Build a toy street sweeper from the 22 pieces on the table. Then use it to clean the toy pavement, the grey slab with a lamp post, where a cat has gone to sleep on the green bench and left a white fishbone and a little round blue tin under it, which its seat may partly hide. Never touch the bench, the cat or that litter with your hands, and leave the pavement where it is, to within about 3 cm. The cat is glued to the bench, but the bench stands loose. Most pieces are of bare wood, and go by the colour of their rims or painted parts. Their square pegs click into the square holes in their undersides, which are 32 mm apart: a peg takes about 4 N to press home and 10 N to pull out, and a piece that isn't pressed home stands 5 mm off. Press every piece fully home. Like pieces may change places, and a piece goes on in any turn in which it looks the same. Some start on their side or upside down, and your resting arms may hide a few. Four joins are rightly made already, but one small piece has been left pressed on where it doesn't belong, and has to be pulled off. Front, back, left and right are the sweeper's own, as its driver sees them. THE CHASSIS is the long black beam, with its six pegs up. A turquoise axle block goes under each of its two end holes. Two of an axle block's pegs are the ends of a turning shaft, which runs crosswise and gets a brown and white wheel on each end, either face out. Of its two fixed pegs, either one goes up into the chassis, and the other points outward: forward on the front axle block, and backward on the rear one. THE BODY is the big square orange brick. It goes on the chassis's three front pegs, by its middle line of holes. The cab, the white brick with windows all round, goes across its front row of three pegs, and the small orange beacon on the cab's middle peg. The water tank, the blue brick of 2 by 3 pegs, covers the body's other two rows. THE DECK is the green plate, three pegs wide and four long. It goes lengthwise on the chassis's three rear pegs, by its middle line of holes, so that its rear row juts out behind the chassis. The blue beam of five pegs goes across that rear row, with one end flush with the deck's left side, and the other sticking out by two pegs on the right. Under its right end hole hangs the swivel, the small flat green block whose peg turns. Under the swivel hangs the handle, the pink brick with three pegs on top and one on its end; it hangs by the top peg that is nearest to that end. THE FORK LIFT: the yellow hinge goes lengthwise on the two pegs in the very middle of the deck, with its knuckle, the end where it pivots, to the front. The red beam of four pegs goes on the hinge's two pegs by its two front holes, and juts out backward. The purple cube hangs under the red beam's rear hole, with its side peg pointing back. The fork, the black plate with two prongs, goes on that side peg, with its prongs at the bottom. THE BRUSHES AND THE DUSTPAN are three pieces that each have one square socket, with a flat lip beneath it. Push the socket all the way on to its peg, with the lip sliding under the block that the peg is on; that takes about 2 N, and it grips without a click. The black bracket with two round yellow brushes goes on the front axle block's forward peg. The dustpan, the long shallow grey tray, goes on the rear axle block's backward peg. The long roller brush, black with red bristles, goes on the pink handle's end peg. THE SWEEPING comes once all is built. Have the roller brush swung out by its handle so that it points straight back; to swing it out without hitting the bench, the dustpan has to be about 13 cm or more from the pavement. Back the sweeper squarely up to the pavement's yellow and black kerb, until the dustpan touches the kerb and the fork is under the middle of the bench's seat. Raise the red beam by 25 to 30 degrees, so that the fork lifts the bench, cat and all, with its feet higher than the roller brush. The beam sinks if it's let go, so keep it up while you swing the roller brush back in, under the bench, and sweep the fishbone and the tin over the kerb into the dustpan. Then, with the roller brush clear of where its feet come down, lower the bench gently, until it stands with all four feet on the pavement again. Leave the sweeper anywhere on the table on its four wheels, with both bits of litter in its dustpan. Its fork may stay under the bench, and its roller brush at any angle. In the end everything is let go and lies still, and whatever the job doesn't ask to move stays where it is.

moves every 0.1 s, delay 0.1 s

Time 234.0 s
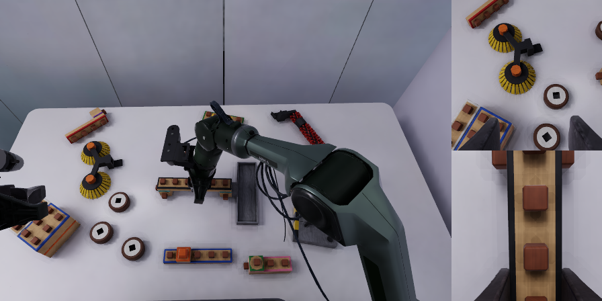C557 R481671328479598500503501600031 L416613296500570571600500500046

R501507499
R501507499
R501507499
R501507499
R501507499
R501507499
R501507499 L501501507496495495500
R502507499 L502502514493490490500
R501507499 L503502521491486486500
R501507499 L503502524490484485500
R502507499 L503503525490483485500
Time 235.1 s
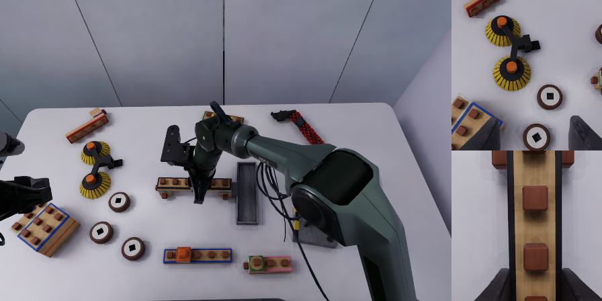C557 R481671328479598500503500600031 L417614299500575566599491510046

R501507499 L502505525489482485500
R501507499 L502507525489482485500
R501507499 L501508525490482486500
R502507499 L501510525490482486500
R502507499 L501511526489481487500
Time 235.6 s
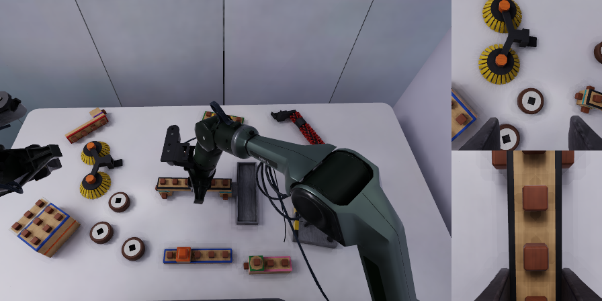C557 R481671328479598500503500600031 L418617309502584555590475535046

R501507499 L501512526489481487500
R501507499 L501514526489481487500
R501507499 L500516525490481488500
R502507499 L500517525490480488500
R502507499 L499519525489480488500
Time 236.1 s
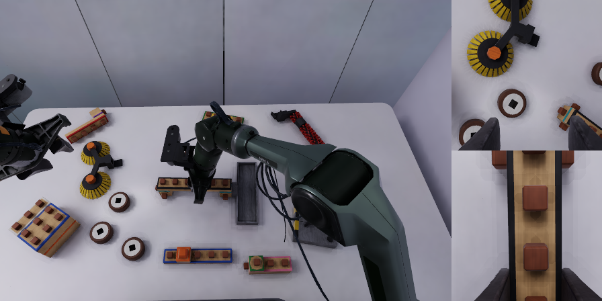C557 R481671328479598500503500600031 L419623318504590542573468561046

R501506499 L499520524489480488500
R501506499 L499522523489480489500
R501506499 L499523523489480490500
R501495499 L498524523489480490500
R501483499 L498525522489480490500
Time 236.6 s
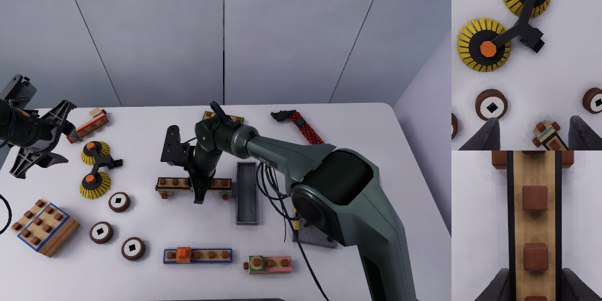C557 R481671328479598500503500600031 L420631328508595531548469582046

R495471497502498500490 L498526520489480490500
R488459495505497501490 L498527519489480491500
R488460498506497501490 L499520513491486494500
R483457498508497502490 L499518511492488495500
R481456496510496502490 L499517510493488495500
